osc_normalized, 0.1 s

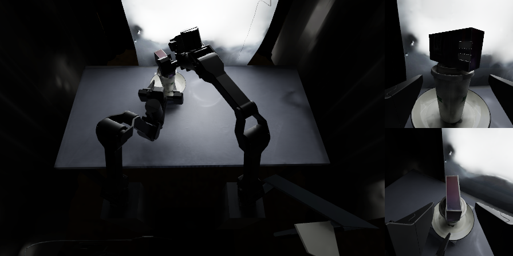R 469 36 306, 70 48 -53, 55 -83 -2, 54. L 461 90 167, 99 -10 9, -10 -99 2, 86. Camera -182 -18 906, 49 -2 -87, -1 -100 2

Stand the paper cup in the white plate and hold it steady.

[0.000, 0.000, 0.000, 0.000, 0.000, 0.000, -0.25, -0.011, 0.003, 0.007, 0.000, 0.000, 0.000, -1.00]
